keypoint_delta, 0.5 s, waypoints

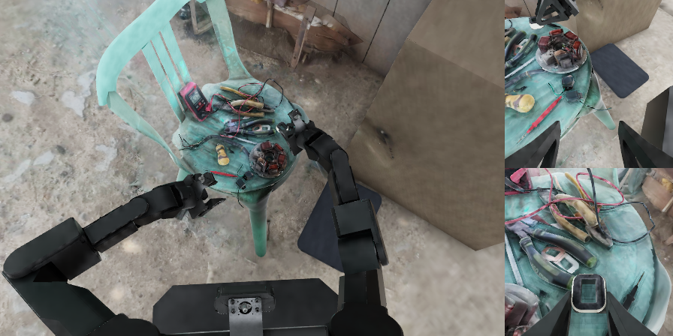R 110 1133 568, -54 56 63, 76 1 65, 30. L -91 1050 334, 71 61 35, 43 0 -90, 52. Camera 1180, 0 93 36, 100 -1 0

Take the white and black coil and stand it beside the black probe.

R502514518514500515499499497 L500500500502500496498500504
